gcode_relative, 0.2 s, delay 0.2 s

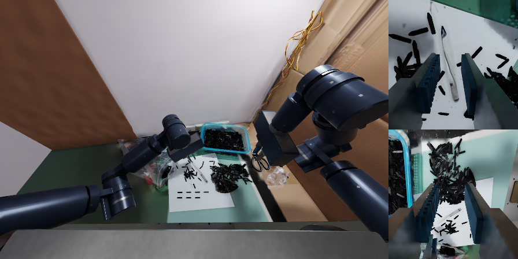R 379 -241 266, -1 -1 -100, -100 0 1, 24. L 451 14 80, 2 -23 -97, 44 -87 21, 20. Base. Head 0 51. Camera 154 1 703, 62 0 -78, 0 -100 0

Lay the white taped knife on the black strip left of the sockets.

T1 G91 G1 X0.0 Y0.0 Z0.0 A0.0 B0.0 C0.0 S24.5
T2 G91 G1 X-22.2 Y-11.0 Z-18.4 A2.4 B4.1 C2.9 S20.3
